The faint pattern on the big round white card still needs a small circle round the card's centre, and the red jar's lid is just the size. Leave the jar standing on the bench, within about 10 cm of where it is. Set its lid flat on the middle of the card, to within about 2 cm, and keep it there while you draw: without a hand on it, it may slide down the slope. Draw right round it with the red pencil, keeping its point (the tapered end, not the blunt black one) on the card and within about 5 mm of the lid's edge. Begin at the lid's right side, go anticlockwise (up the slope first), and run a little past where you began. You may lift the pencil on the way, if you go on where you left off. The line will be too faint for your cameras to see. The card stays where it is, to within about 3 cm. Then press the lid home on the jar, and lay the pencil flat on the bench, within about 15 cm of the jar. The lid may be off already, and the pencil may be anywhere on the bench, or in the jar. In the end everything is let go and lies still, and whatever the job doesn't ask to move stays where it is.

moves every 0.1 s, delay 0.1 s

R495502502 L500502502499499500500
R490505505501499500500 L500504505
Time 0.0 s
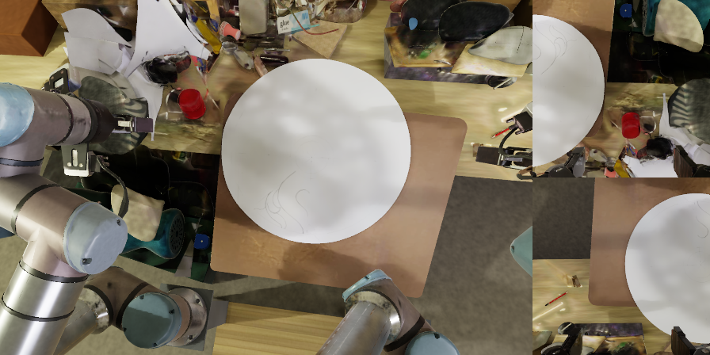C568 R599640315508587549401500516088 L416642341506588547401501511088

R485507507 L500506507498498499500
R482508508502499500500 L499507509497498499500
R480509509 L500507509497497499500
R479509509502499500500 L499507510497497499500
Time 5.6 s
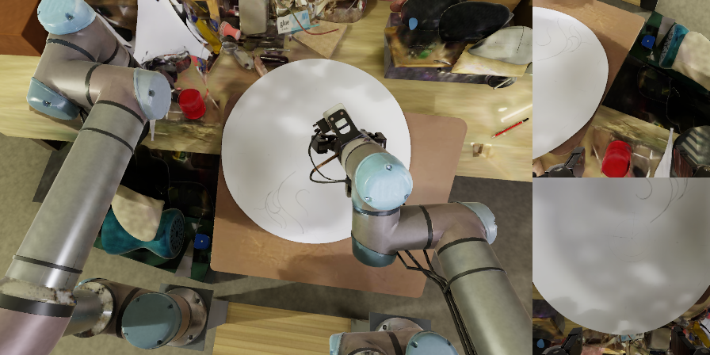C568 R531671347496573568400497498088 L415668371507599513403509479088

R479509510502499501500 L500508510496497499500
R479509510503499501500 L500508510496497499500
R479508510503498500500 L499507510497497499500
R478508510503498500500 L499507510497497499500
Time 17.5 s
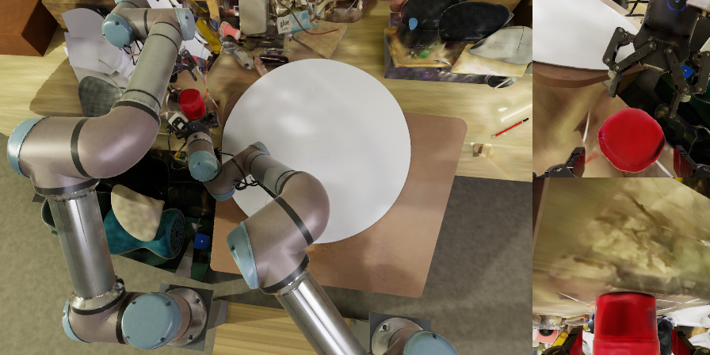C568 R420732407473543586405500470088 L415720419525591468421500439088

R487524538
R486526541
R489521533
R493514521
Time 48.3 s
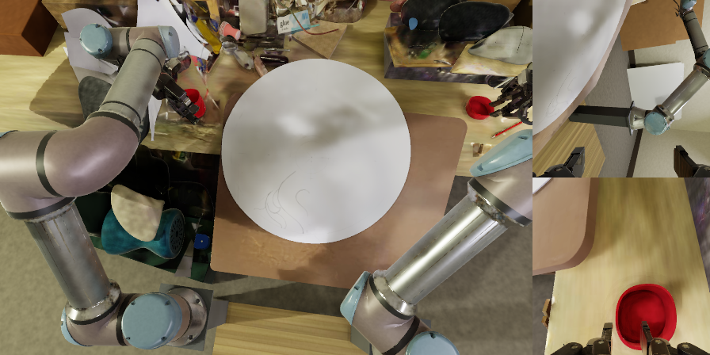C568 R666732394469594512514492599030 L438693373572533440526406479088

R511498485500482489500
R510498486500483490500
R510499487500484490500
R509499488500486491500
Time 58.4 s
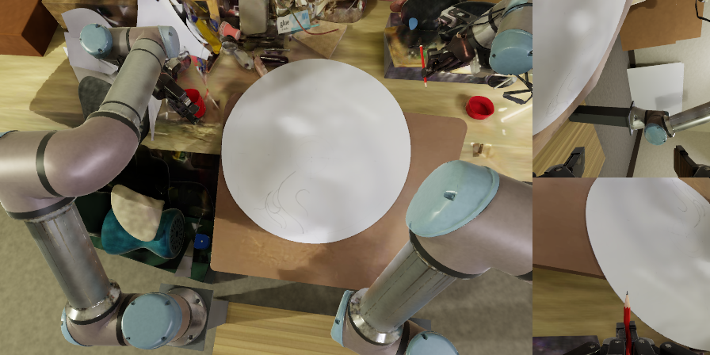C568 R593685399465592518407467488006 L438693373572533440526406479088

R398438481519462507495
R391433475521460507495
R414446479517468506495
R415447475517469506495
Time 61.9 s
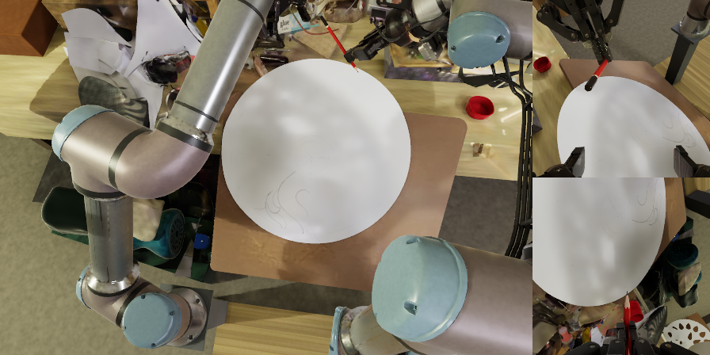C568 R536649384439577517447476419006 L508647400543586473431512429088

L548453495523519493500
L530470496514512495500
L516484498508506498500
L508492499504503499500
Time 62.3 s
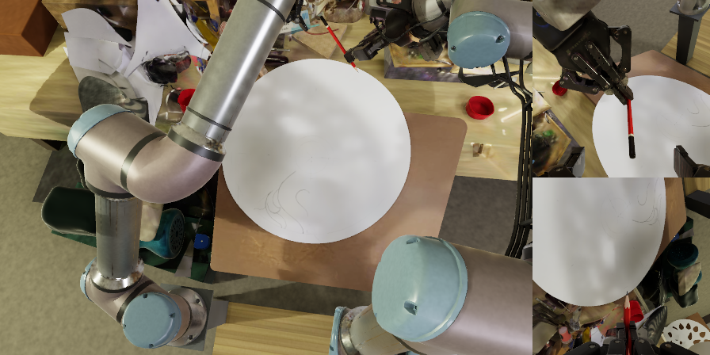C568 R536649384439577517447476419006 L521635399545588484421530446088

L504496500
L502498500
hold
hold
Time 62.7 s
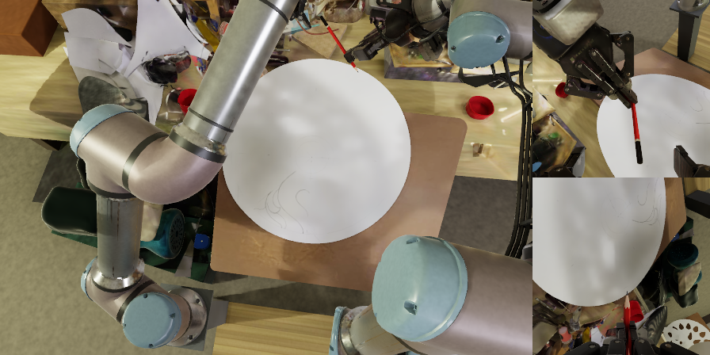C568 R536649384439577517447476419006 L523633399545588485420532449088

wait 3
L501505498
L505514492
L507523485
L508523482
L506519485
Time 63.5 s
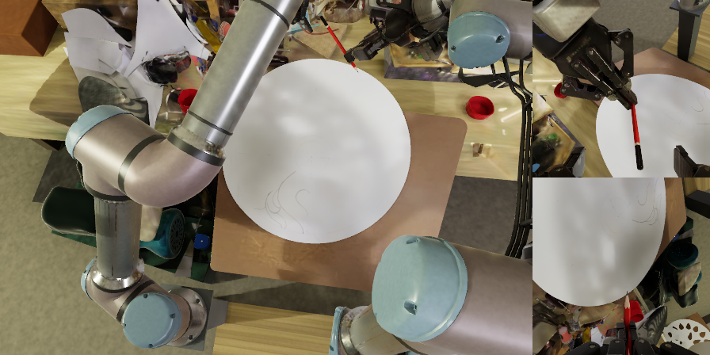C568 R536649384439577517447476419006 L524637397545588485420532449088

L503513489
L501506494
L500502496
L500500498
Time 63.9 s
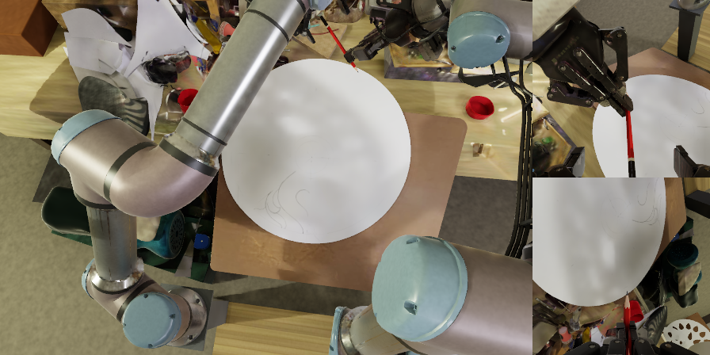C568 R536649384439577517447476419006 L525640395545588485420532449088

hold
L500499499499500500460
L500499499499500500460
L500499500499500500460
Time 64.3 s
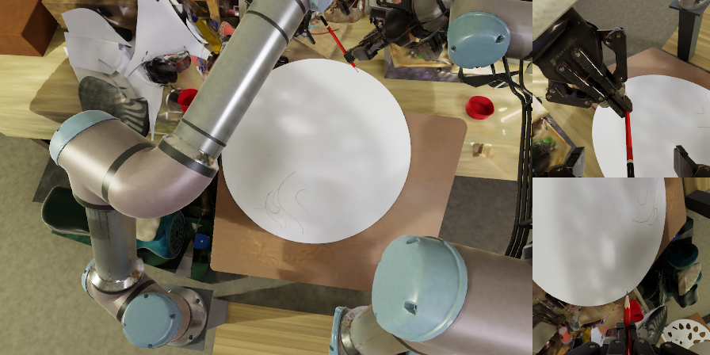C568 R536649384439577517447476419006 L525641394545588485420532449088

hold
L500501501500500500460
L500502501500500500460
L500502501500500500460
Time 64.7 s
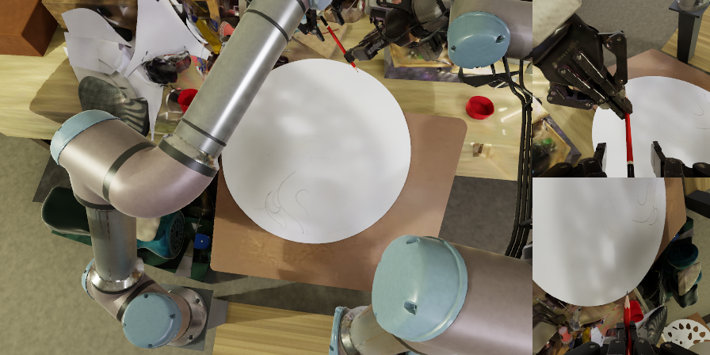C568 R536649384439577517447476419006 L525640394545588484420532449048

L500502501500500500460
L500502501500500500464
L500501500500500500480
L500500500500500500491
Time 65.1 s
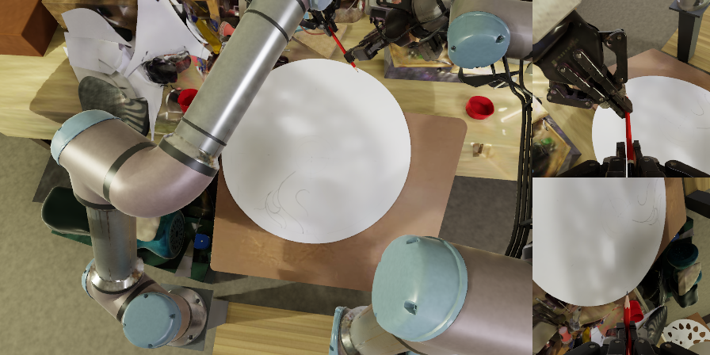C568 R536649384439577517447476419006 L525640394545588484420532448009

L500500500500500500493
L500499500500500500495
L500499500500500500495
L500499500500500500495
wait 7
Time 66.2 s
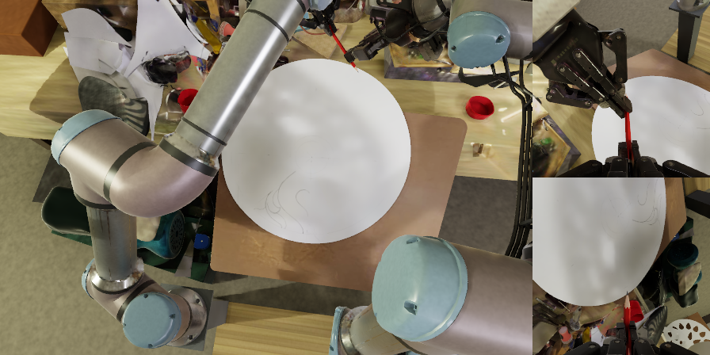C568 R536649384439577517447476419006 L525640394545588484420532448006

hold
R500501500500500500523
R500501500500500500523
R500501500500500500523
R500501500500500500523
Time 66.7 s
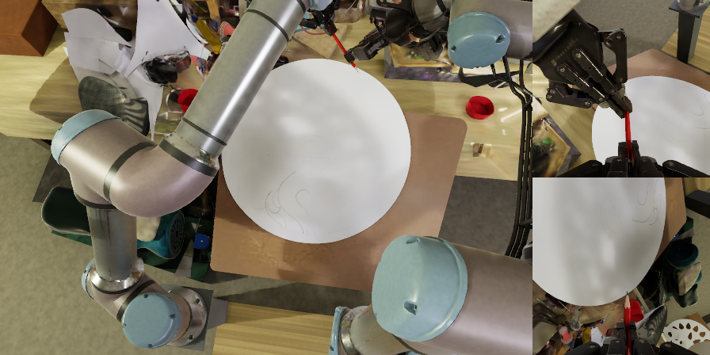C568 R536649384439577517447476419011 L525640394545588484420532448006

R500500500500500500513
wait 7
R504495499
R508490498
R507491498
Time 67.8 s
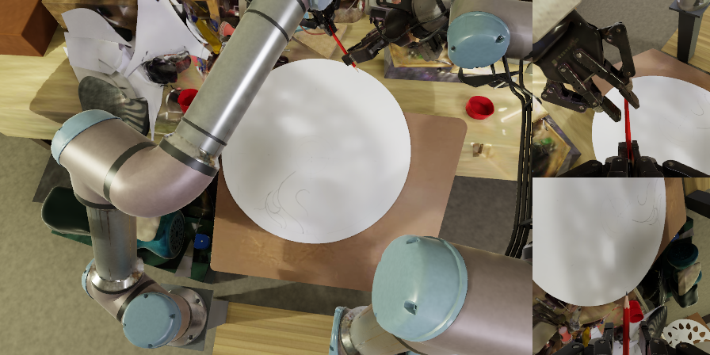C568 R536649384439577517447476419028 L525640394545588484420532448006

R510488497
R511485497
R509488497
R511486497
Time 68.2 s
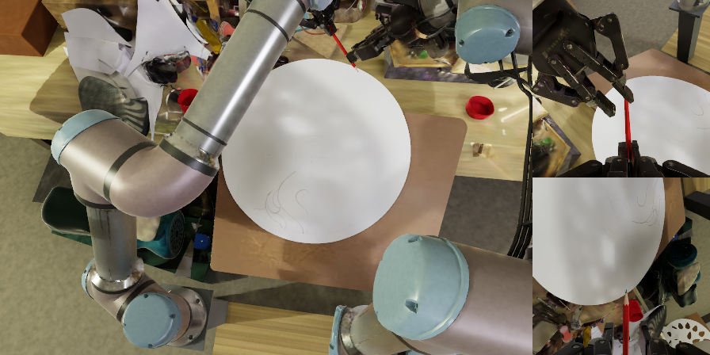C568 R538646384439577517447476419028 L525640394545588484420532448006

R512485496
R510487497
R507491498
R504494499
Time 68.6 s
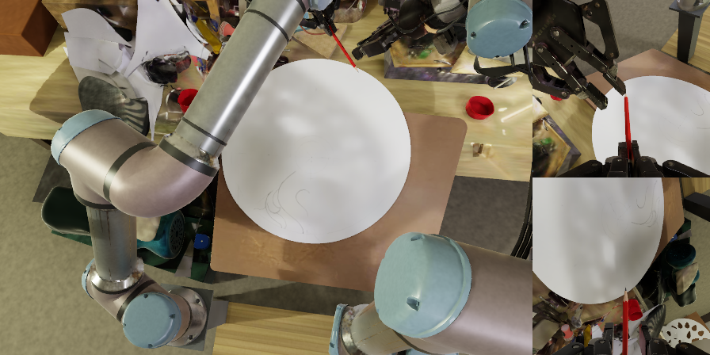C568 R540643383439577517447476419028 L525640394545588484420532448006

R502497499
R501498499
hold
hold
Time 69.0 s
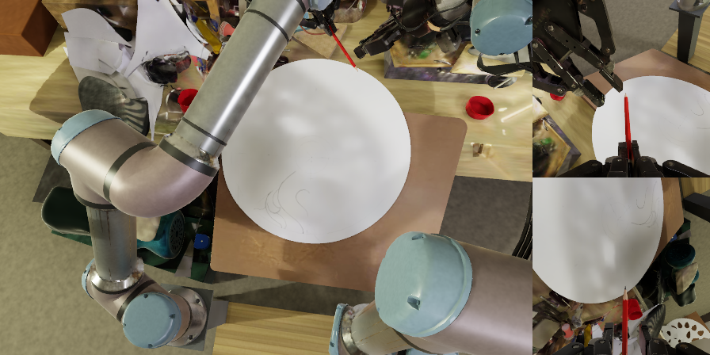C568 R541642383439577517447476419028 L525640394545588484420532448006

R513507509
R546531531503500498500
R596566560505501497500
R591564556505501497500
R638598571507501495500
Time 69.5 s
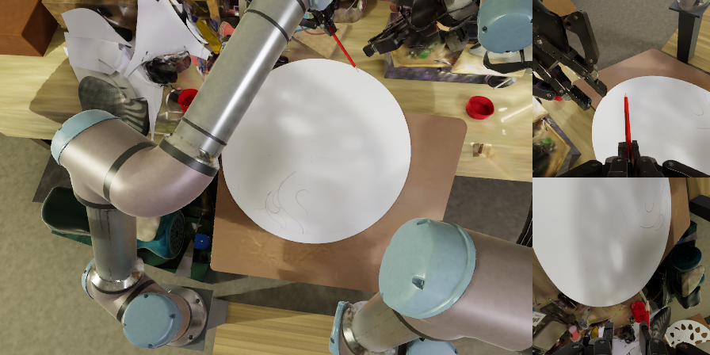C568 R550648389440578519447478418028 L525640394545588484420532448006

R611580553506501496500
R585562538504501497500
R624593541506501496500
R599575530504501497500
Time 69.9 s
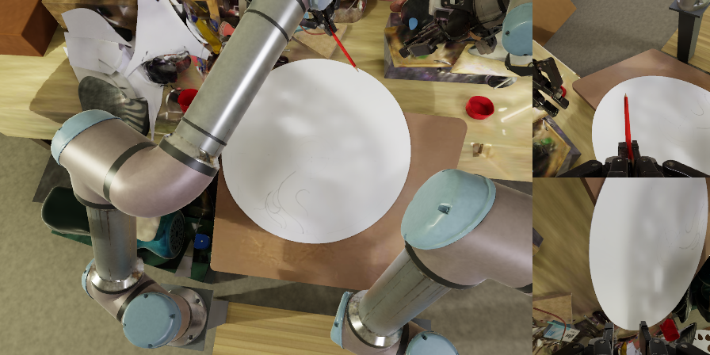C568 R577666402443579523445484418029 L525640394545588484420532448006

R580561523504500498500
R624597521505500496500
R599579515504500497500
R581565511503500497500
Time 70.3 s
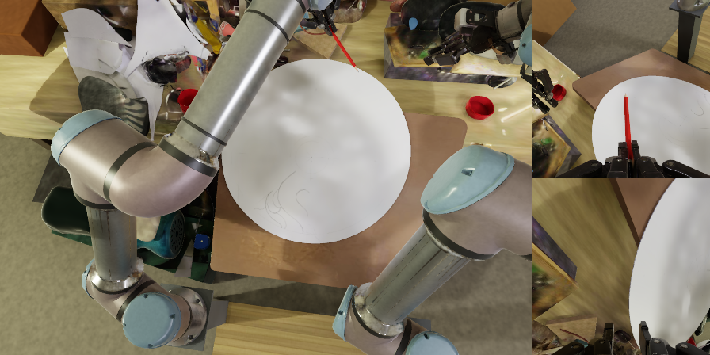C568 R601684409445579526445489418029 L525640394545588484420532448006

R617597504505501496500
R592578501504500497500
R627610492505501495500
R599588491504500496500
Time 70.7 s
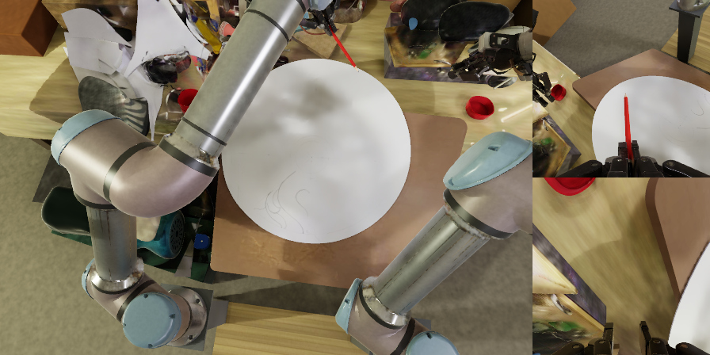C568 R626703410447580529444493417029 L525640394545588484420532448006

R607599483504500496500
R578574485503500497500
R566565484503500498500
R543545488
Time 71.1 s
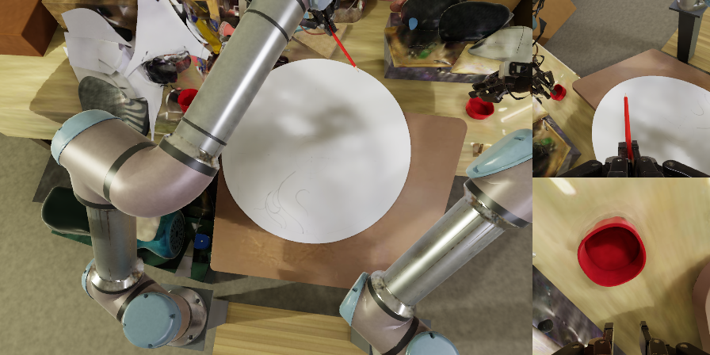C568 R650725407450580532444498417029 L525640394545588484420532448006

R526529492
R514517496
R507510498
R503506499
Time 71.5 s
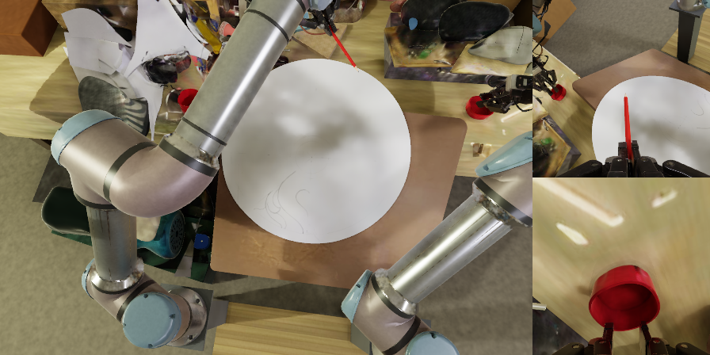C568 R659733405451580533444500417029 L525640394545588484420532448006

R501504500
R500502500
hold
hold
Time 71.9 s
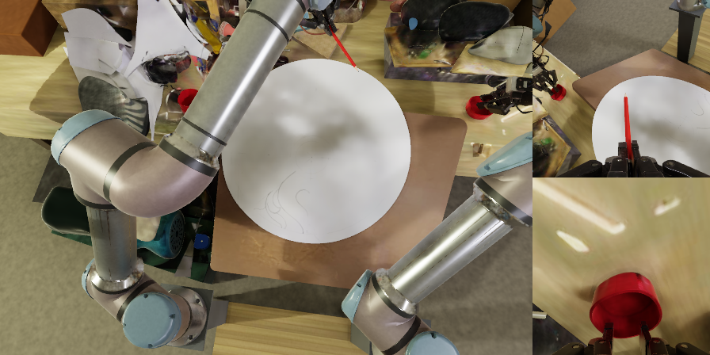C568 R659734404451580533444500417029 L525640394545588484420532448006

R498499501
R498499501
R499499501
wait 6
R500508500
R500524500
R500532500
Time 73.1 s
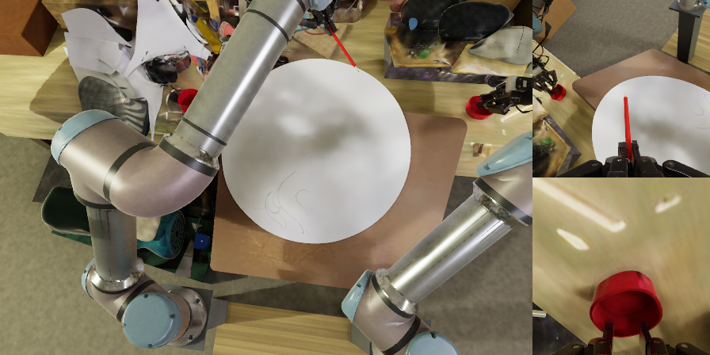C568 R659734405451580533444500417029 L525640394545588484420532448006

R500530499
R500523499
R500514499
R500508499
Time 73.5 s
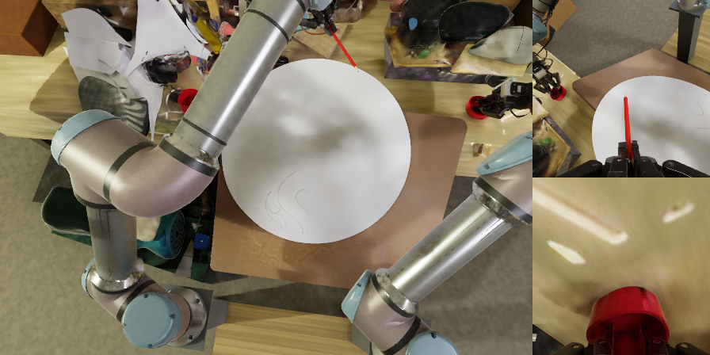C568 R659740405451580533444500417029 L525640394545588484420532448006

R500505499
R499504499
R500503499
hold
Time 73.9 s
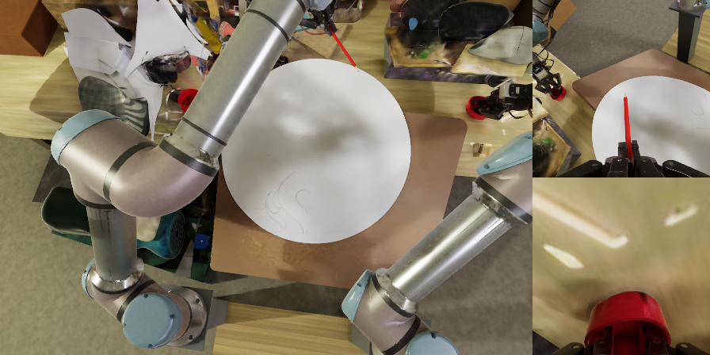C568 R659742405451580533444500417029 L525640394545588484420532448006

hold
hold
R500499500500500500540
R500499500500500500540
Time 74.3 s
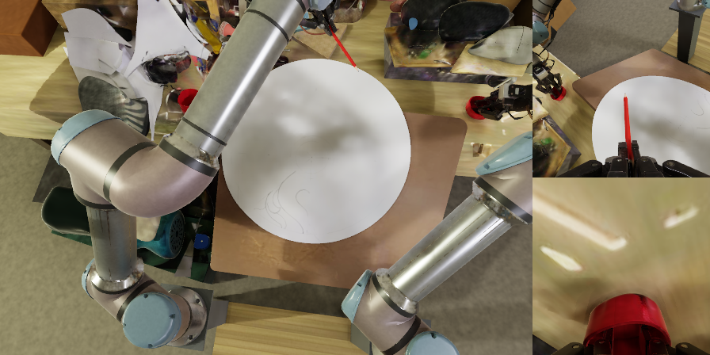C568 R659742405451580533444500417029 L525640394545588484420532448006

R500499501500500500540
R500499501500500500540
R500499501500500500540
R500499501500500500535
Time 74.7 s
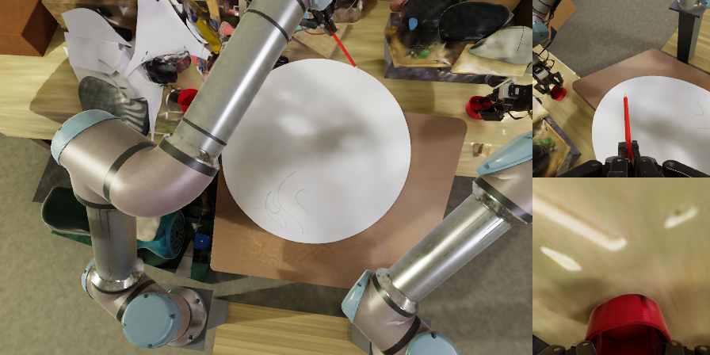C568 R659742405451580533444500417053 L525640394545588484420532448006

R500499500500500500535
R500500500500500500535
R499500500500500500535
R500500500500500500535
R500500500500500500535
R500500500500500500535
R500500500500500500535
R500500500500500500535
R500500500500500500534
R500500500500500500535
R497496500501499499535
R489485500503496496535
R476469498507492492534
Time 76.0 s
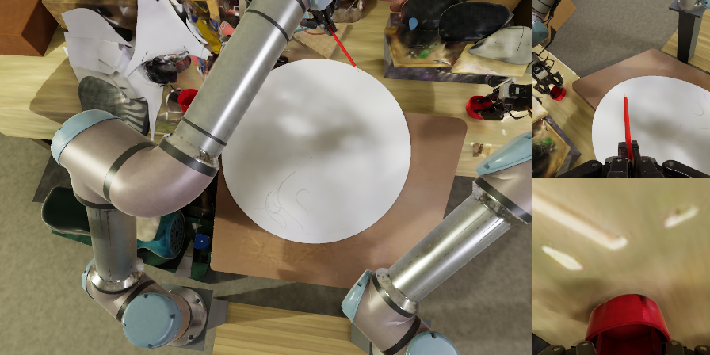C568 R659742405451580533444500417053 L525640394545588484420532448006

R461448496513486487534
R444430491517481483534
R427416484522476479534
R413407476525472475534
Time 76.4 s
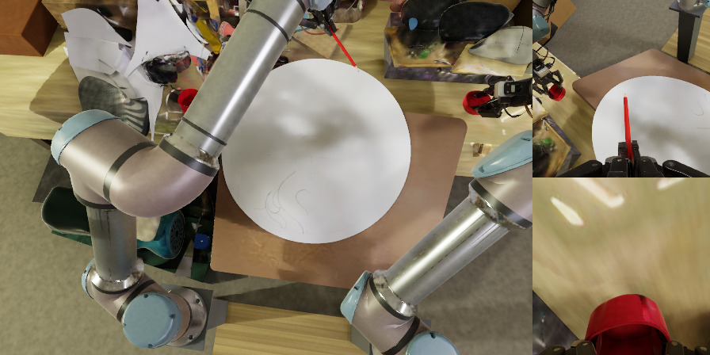C568 R651732404455582536453512413053 L525640394545588484420532448006

R429427478520477480534
R421427470521476478534
R414429462522474476534
R404428452524472474534
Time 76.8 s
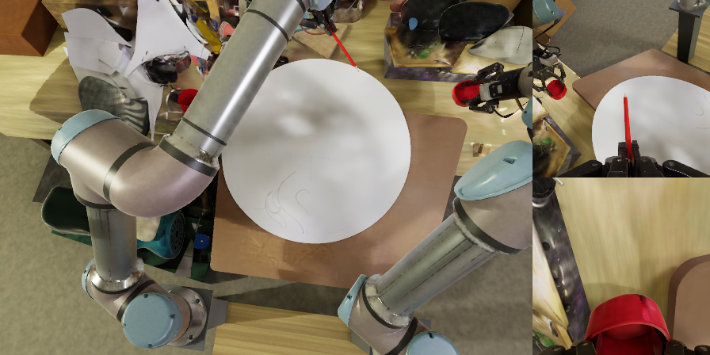C568 R632712399462582542476535409053 L525640394545588484420532448006

R423444460519478479534
R421449455520478479534
R424456452519479479534
R426461450518479480534
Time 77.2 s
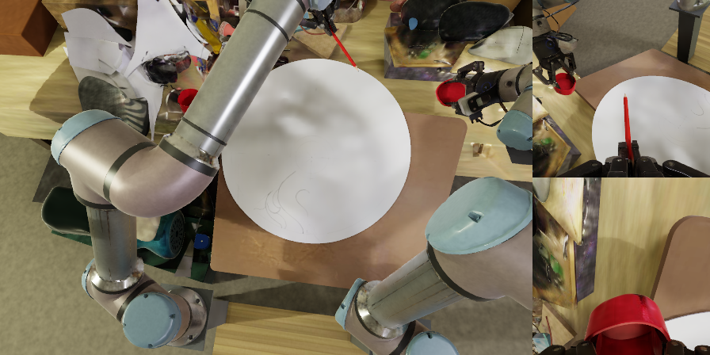C568 R612697389468581549502552415053 L525640394545588484420532448006

R433468453516481481534
R448477462513485485534
R465485474509490490534
R480492485505494494534
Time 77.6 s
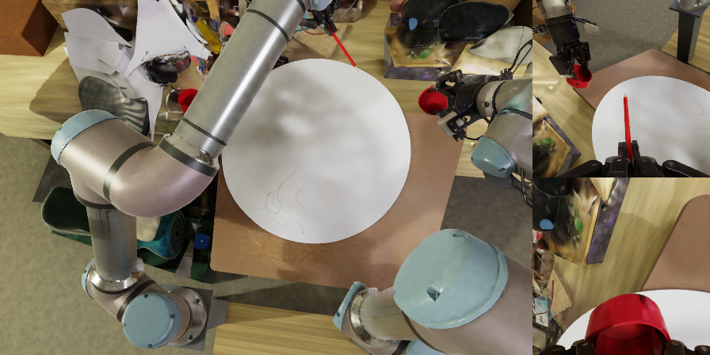C568 R596689378472579555524561424053 L525640394545588484420532448006

R489495492503497497534
R495497496501499498534
R498498498501499499534
R499499499500500500534
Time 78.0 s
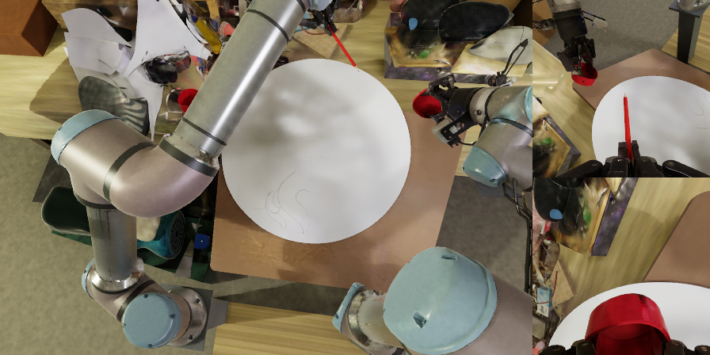C568 R592688376473578557529562427053 L525640394545588484420532448006

R499499499500500500534
R500500500500500500534
R491509503499499501534
R465533509497497503534
R428566514494493506534
R385603513491490509534
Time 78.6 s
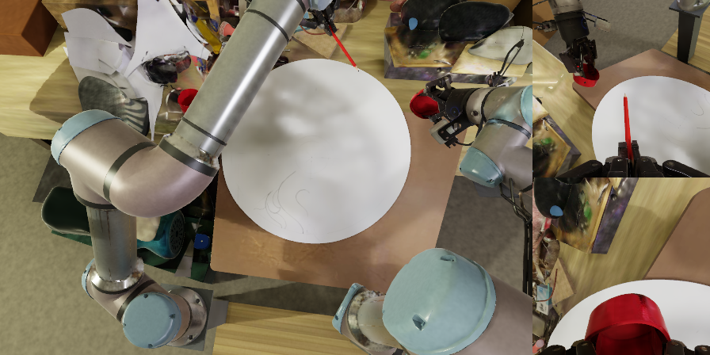C568 R589690376472578556529562428053 L525640394545588484420532448006

R398591509492491507534
R421569504494494506534
R401583492492492506534
R376601477489490507534
